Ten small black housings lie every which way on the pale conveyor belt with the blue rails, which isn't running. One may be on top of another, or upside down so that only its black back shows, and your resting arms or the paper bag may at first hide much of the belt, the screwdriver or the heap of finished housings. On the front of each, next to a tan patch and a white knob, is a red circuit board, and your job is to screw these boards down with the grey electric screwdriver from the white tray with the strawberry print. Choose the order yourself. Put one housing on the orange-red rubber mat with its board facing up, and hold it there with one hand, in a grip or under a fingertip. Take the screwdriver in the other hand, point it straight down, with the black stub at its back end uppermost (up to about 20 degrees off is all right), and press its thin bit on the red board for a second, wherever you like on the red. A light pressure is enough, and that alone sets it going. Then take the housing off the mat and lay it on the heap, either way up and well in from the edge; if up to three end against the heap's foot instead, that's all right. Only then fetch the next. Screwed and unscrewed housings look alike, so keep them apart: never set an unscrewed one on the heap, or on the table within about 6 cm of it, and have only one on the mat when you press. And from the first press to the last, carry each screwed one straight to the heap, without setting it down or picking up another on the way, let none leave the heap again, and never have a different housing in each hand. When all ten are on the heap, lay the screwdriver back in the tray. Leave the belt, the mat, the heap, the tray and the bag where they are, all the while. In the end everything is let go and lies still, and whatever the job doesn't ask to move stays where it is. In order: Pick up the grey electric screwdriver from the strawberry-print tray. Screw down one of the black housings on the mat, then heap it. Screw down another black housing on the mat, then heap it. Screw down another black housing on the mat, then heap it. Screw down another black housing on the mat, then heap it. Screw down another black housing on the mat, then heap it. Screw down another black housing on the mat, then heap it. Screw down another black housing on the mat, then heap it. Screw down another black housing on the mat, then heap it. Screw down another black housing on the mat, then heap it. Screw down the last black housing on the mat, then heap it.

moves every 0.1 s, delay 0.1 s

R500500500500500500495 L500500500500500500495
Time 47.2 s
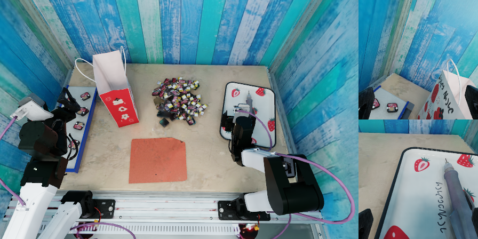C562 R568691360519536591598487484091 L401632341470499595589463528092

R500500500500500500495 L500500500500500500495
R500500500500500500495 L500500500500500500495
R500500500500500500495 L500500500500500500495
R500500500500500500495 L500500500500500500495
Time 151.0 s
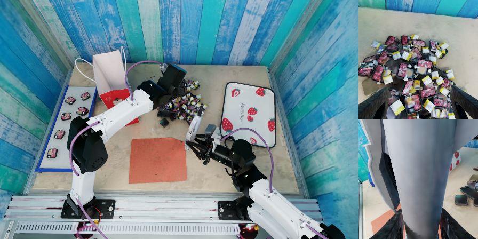C562 R510667317413512548549523584032 L497668379516568572598481496062

L480480451489493494500
L477482446488492495500
L482478455492494496500
L479472456494493495500
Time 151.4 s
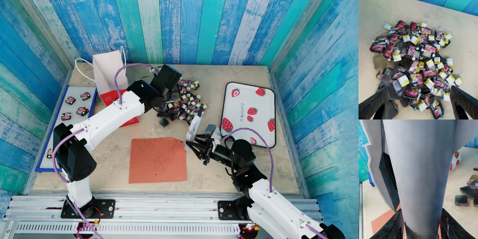C562 R510667317413512548549523584032 L492665369514573567596474507062

L473474455495491496500
L467477450493489497500
L473479459495492498500
L469481460496490499500
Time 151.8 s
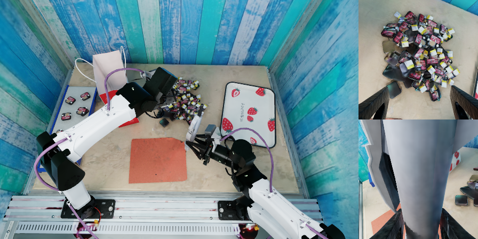C562 R510667317413512548549523584032 L487660360514576564594469517062

L464485458496489500500
L459487453495487501500
L467485462497490501500
L464486464499489501500
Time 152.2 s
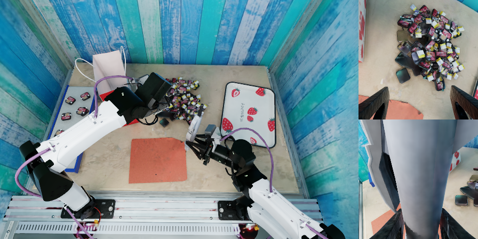C562 R510667317413512548549523584032 L480658351510578561590467528062

L460491463498487502500
L454495458497486503500
L450493459498485504500
L446495461499484505500
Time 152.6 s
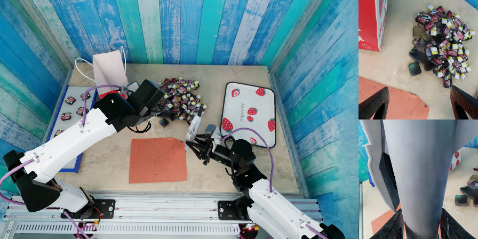C562 R510667317413512548549523584032 L472658343503580560586467539062

L445497463499483506500
L443501466499483507500
L442502468499483508500
L441503470499484509500
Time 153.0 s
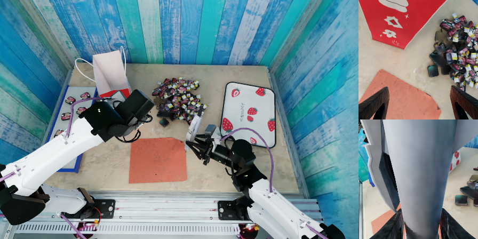C562 R510667317413512548549523584032 L460659335493581559579468553062

L440503473500483510500
L437504476500483512500
L439504478499483512500
L439505479499484513500
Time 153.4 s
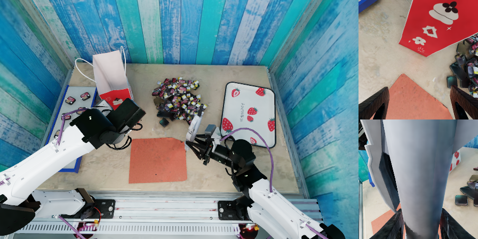C562 R510667317413512548549523584032 L447663330480580556571472565062

L439505479499484513500
L442504479498485513500
L442503480498485514500
L441504480498485514500
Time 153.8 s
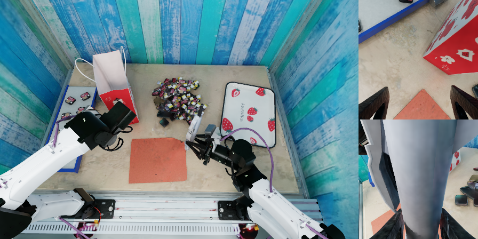C562 R510667317413512548549523584032 L434667328466579551561478576062

L445503480497486514500
L446503482497486513500
L446503484498486513500
L451503484498487512500
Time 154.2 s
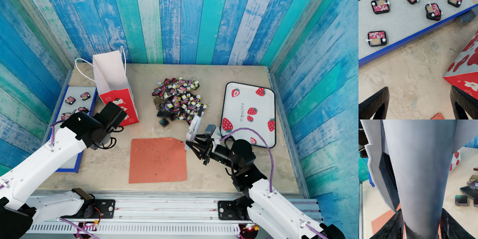C562 R510667317413512548549523584032 L420672327452577542549484586062

L453502487498488512500
L454503490498488512500
L457503490497489512500
L456505489495489512500
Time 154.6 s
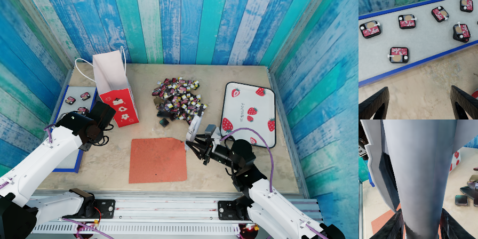C562 R510667317413512548549523584032 L407676325441575531535488593062

L456506489494489512500
L455508488493489512500
L455508487493489512500
L454507488494489512500
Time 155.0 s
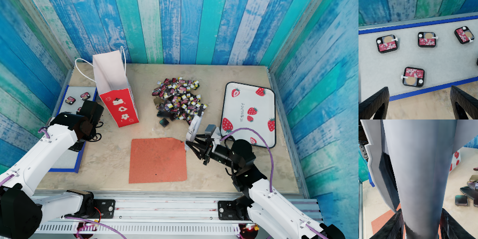C562 R510667317413512548549523584032 L394680324433572520520492598062

L454507487495488511500
L457509485494488510500
L463509484494490509500
L468508484493491509500
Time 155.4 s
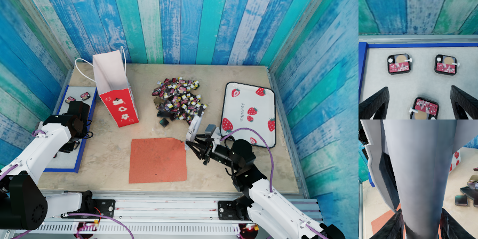C562 R510667317413512548549523584032 L381685322427568507503494600062

L473506484493493508500
L481501487494496507500
L487502486493498506500
L491503487493499505500
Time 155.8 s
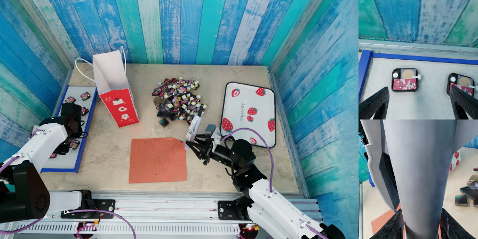C562 R510667317413512548549523584032 L373689320425566500494494600062

L493505485492499505500
L493504485491500504500
L494503485492500504500
L494502486492499504500
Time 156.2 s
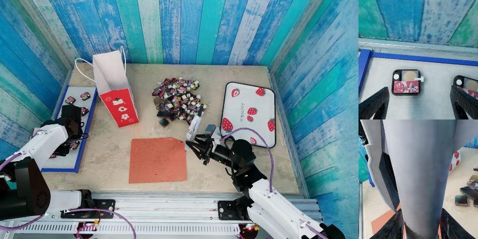C562 R510667317413512548549523584032 L372693319425566498493495600062

L494503485491500504500
L495502486492500504500
L495499486492500504500
L496496487492500504500
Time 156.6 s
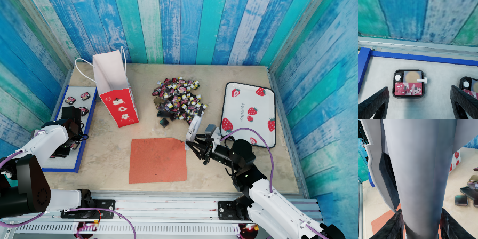C562 R510667317413512548549523584032 L371695319425566496491496600062

L496495488492500504500
L497494487493501504500
L497493488493501504500
L497493487493501504500
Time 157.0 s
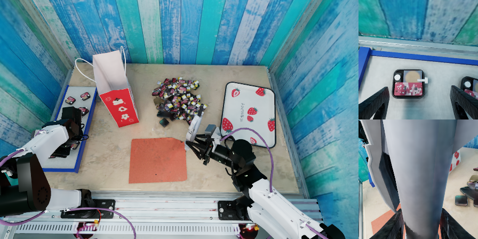C562 R510667317413512548549523584032 L371696319425566496491496600062

L497493487493501504500
L497493487493501504500
L497492487493501504500
L497492487492501504500
L497492487492501504500
L497492487492501504500
L497492487492501504500
L497492487492501504500
L497493487493500504500
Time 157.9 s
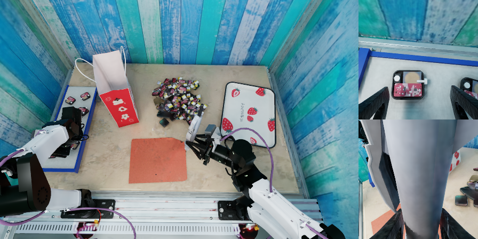C562 R510667317413512548549523584032 L371695319424565496491496600062

L499495488494500502500
L500496491496500501500
L500497492497500500500
L500498493497500500500
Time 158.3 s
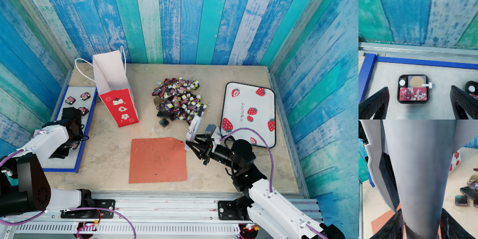C562 R510667317413512548549523584032 L370695317422563494492499600062

L501498493
L501498493
L501498493
L501498494
L501498494
L501498494
L501505492499500501500
L500512491
L501517492
L501515500
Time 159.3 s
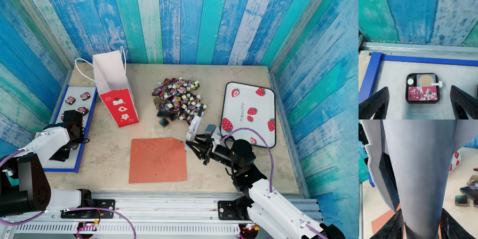C562 R510667317413512548549523584032 L370697314422562491492503600062

L501513504503499501500
L501510505
L501511504
L501511503
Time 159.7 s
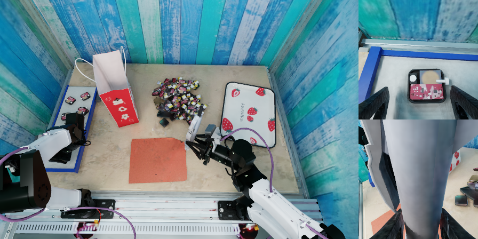C562 R510667317413512548549523584032 L370700314422562491491503600062

L502512503
L502512503502500500500
L502512504
L503510503
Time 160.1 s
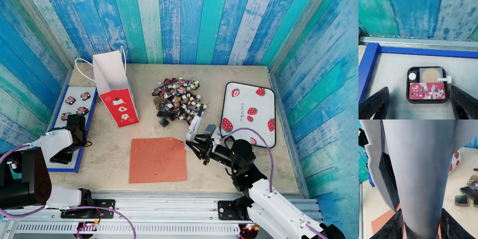C562 R510667317413512548549523584032 L370703314422561491491503600062

L503510502
L504510501
L505509501
L505509501500500497500
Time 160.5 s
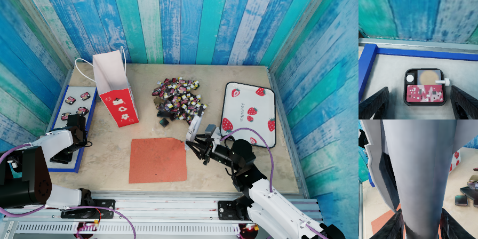C562 R510667317413512548549523584032 L370703314420560492491502600062

L505509501500500497500
L505509501500500497500
L505509501500500497500
L505509501500500497500
L505509501499501496500
L505509501499501496500
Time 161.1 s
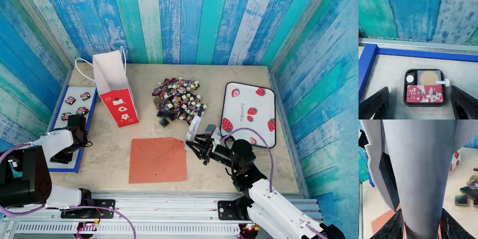C562 R510667317413512548549523584032 L369703314420559491490501599062

L505509501499501496500
L505509501499501496495
L505509501499501496495
L505509501499501496495
L506509500499501495495
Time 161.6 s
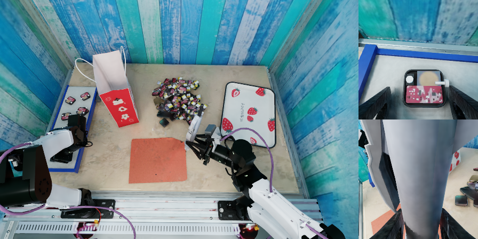C562 R510667317413512548549523584032 L369703314420559491490501599057

L506509500499501495495
L506509500499501495495
L506509500499501495495
L506509500499501495495
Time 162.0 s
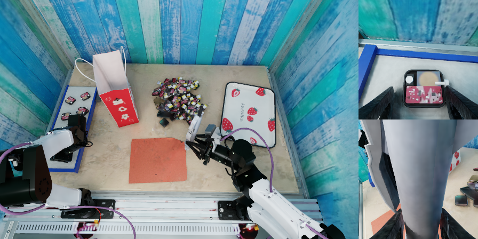C562 R510667317413512548549523584032 L369703314419559491490501599052

L506509500500501495495
L506509500500501495495
L506509500500501495495
L506509500499501495495
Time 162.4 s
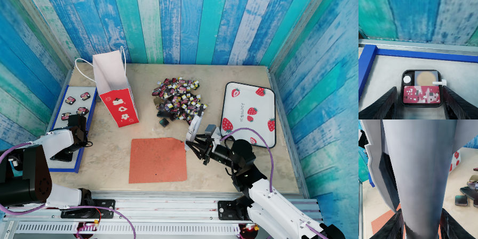C562 R510667317413512548549523584032 L369703314419559491490501599044

L506509500500501495495
L506509500500501495495
L506509500500501495495
L506509500500501495495
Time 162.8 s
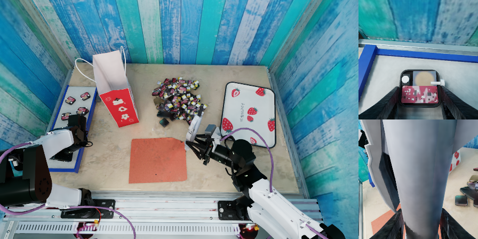C562 R510667317413512548549523584032 L369703314419559491490501599041

L506509500500501495509
L507495495497501495500
L508481489494501494500
L509467484492501494500
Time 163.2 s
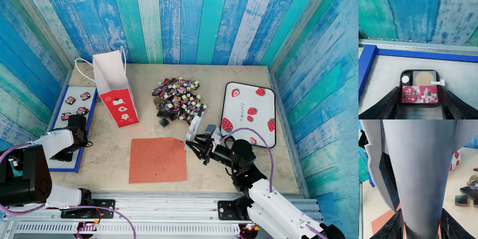C562 R510667317413512548549523584032 L370703314420559491490502599040

L507468485493500496500
L503457492496501500500
L501451496498502502500
L501442499500503503500
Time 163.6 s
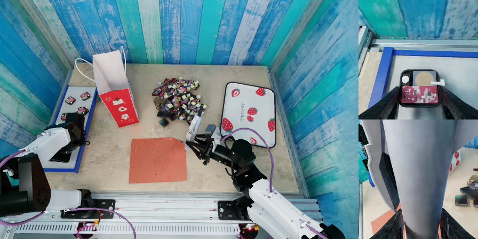C562 R510667317413512548549523584032 L372697311424564487491510599040

L508445504502510503500
L515455507502517504500
L522469512504522503500
L524477517507523503500
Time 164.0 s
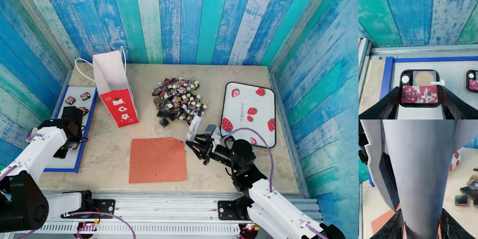C562 R510667317413512548549523584032 L376685314423564498503506600040

L526486517506524502500
L528491518507524502500
L529492519507525501500
L530491519508525501500
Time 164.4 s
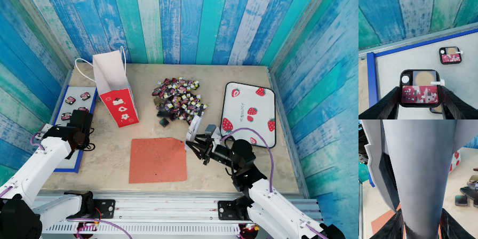C562 R510667317413512548549523584032 L386683318426565520529504596040

L530490519508525501500
L532490519508525501500
L533490519508525500500
L534490519508525500500
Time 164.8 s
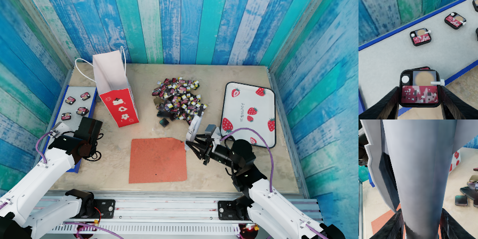C562 R510667317413512548549523584032 L397685321436565540554502584040

L534490518509525500500
L536490518510525499500
L538490518510525499500
L539489519510525498500
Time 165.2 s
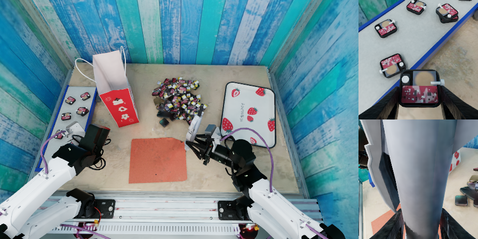C562 R510667317413512548549523584032 L408687324450566556575501566040

L541488518511526498500
L542487517511526497500
L544486516512526497500
L546485516512526496500
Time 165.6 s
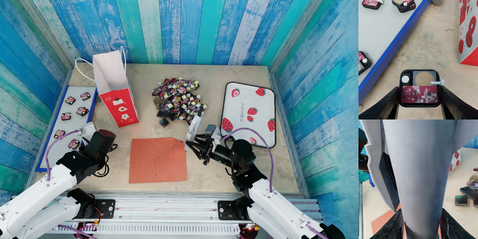C562 R510667317413512548549523584032 L420690326468566568590500543040

L547486515512526496500
L548486514512526496500
L550486513512526495500
L552487512512526495500
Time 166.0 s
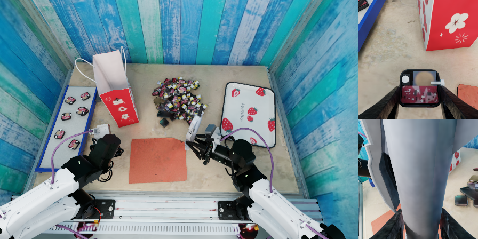C562 R510667317413511548549523584032 L432692327488565575599499517040

L553486511512526495500
L553486510512526495500
L554483508513527493500
L555481507514527492500
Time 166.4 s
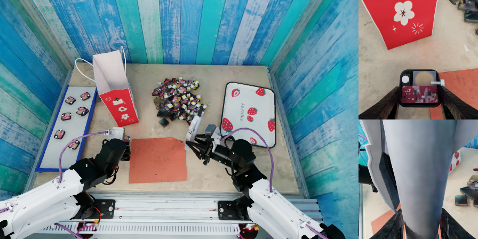C562 R510667317413511548549523584032 L446696327509564576599499490040

L556480506514527492500
L557479505514527492500
L557477504515528491500
L557477503515528490500
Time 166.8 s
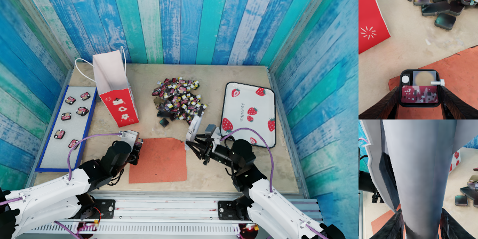C562 R510667317413511548549523584032 L459699325530562573593499463040

L557477502516528489500
L559476502516528489500
R493490509506502504490 L557476504516526488500
R486481519511504507490 L555474506516524487500
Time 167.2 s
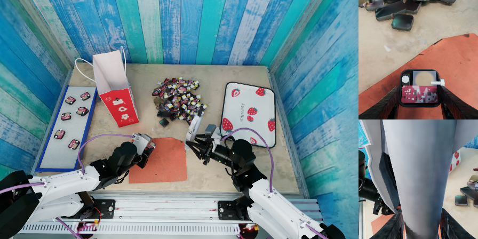C562 R510666317413511548549523584032 L472703323548560564580499440040

R487481520511504507490 L544469508515518487500
R482485524510505508490 L537471509515514487500
R478487527510505509490 L533474511514511487500
R481487523509504508490 L528476511512507488500
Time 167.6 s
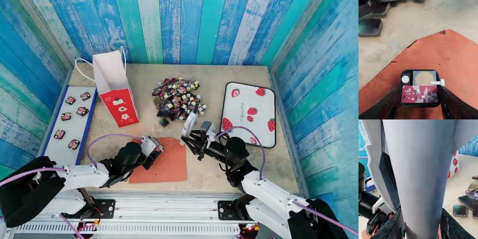C562 R505667323413506550550519585032 L480707322559558556569499428040

R482497520505504506490 L521479511511505489500
R481501518503504505490 L518479512511502488500
R479506517501502504490 L515483511510501489500
R479516514498502501490 L511489510509500491500
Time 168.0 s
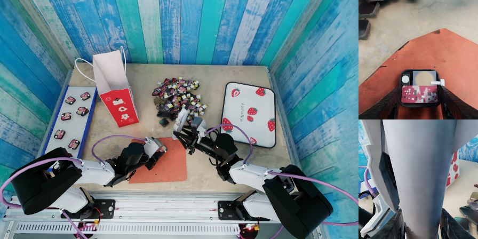C562 R497670328413503550550518585032 L483711322562556554566499425040

R484517510497502500490 L510488510509500492500
R484516508497501500490 L508491509507500493500
R487515507497501500490 L505494508506499495500
R492510506 L503495506504499496500
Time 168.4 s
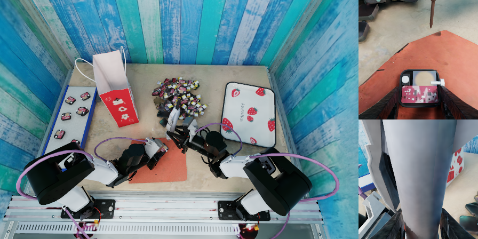C562 R492677331413507549549520585032 L484712324564552556566500425041

R493508503498502500490 L501498505503499497500
R493507500498501500490 L500501505
R492508500 L499503504502498499500
R493510500497501500490 L499505503
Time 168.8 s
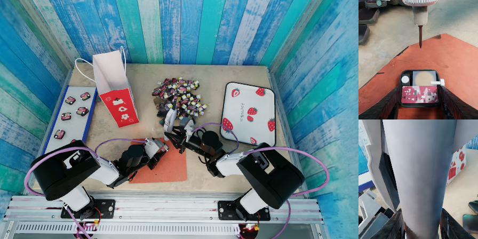C562 R489679331413509548549520585032 L485712324566548558566500425041

R494511501497501499490 L498507502
R494509501 L496509502499498502500
R494509501 L495512502498498502500
R495509500498501499490 L495512502498498503500
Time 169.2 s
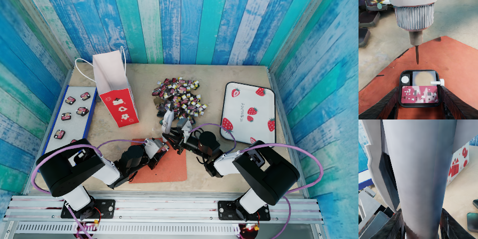C562 R487681331413510547548521585032 L485712325567546559566500425041

R498507500 L495512501497498503500
R499504501 L495512500497499504500
R499504502 L495512500497498504500
R499504502 L495512499497499504500
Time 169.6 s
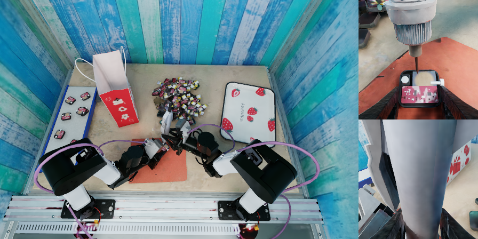C562 R487682331412511547548521585032 L486712325567545559566500425041

R499504501 L495512499497498504500
R500504501 L495512500497498504500
R500505501 L495512500497498504500
R500505501 L494512501497498504500
R500505501 L494512501497498504500
R500505501 L494512501497498504500
R500505501 L495512500496498504500
R500505501 L495512500497498504500
R500504500 L495512500497498504500
L494512500497498504500
L494512501497498504500
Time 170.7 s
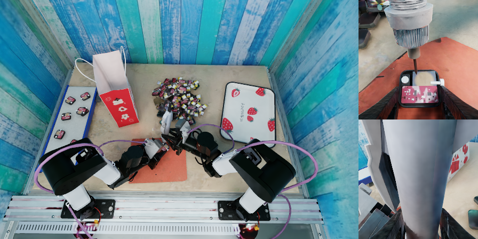C562 R487683331413512548549521584032 L486712325567545559566500425041

L494512501497498504500
R497505498497500501490 L494512500497498504500
R494510496496499502490 L495512500496498504500
R494514496496499501490 L495512500496498504500
R496515498 L494512500497498504500
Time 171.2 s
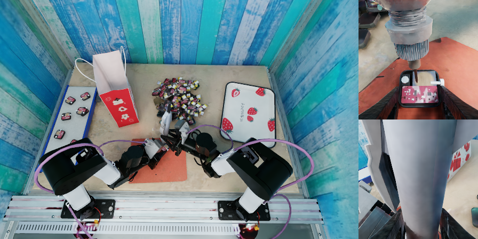C562 R485686330413513547549524584032 L486712325567545559566500425041

R500514499497500499490 L494512500497498504500
R503512498497500498490 L494512500497498504500
R504514497496500497490 L494512500496498504500
R504518496495500496490 L494512500496498504500
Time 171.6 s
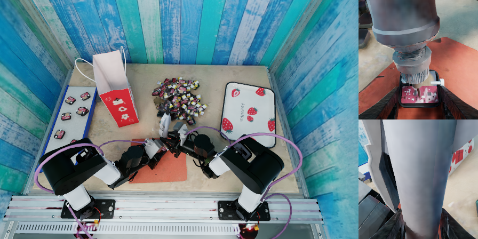C562 R485689330413514546549526584032 L486712325567545559566500425041

R505520495494500495490 L495512500496498504500
R506523494493500494490 L495512500497498504500
R506526494492500493490 L495512500497498504500
R507529493492500492490 L494512500496498504500
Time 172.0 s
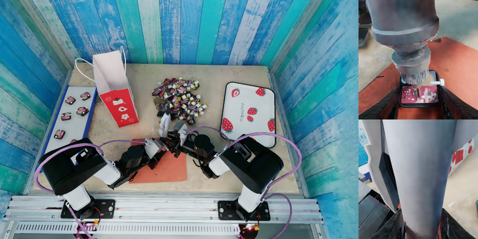C562 R485689330413514547549526583032 L486712325567545559566500425041

R507531492491500492490 L494512501497498504500
R507531492491500492490 L494512500496498504500
R508531493491500492490 L495512500496498504500
R508531493491500492490 L495512500497498504500
R507531492491500492490 L495512500497498504500
R507531492491500492490 L494512500497498504500
R508531492491500492490 L494512501496498504500
R508531492491500491490 L494512501496498504500
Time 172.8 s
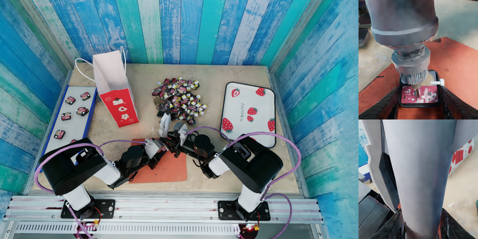C562 R485689330413514547549526583032 L486712325567545559566500425041

R507531492491500491490 L494512500496498504500
R507531492491500491490 L495512499497499504500
R508531492491500491490 L495512499497499504500
R508531492491500491490 L495512499496498504500
R508531492491500491490 L495512499496498504500
R508531492491500491490 L495512500496498504500
R508531492491500491490 L494512500497498504500
R507531492491500492490 L494512500497498504500
R507530492491500492490 L494512500497498504500
R507530493491500492490 L494512500496498504500
R507530493491500491490 L494512500496498504500
R507530493491500491490 L494512500496498504500
R507530493491500492490 L495512500496498504500
R505515497495500496490 L495512500496498504500
R503500500499501500490 L495512500496498504500
R501489503502502503490 L494512500497498504500
R502475507505503506490 L495512500497498504500
R503460510509504509490 L494512500496498504500
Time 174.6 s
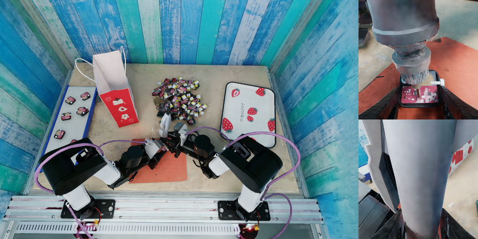C562 R485689330413513547549526583032 L486712325567545559566500425041

R503453511511504510490 L494512500496498504500
R509448510511504510490 L494512500496498504500
R514445507510503509490 L495512500496498504500
R523452499506502505490 L492507496492500508500
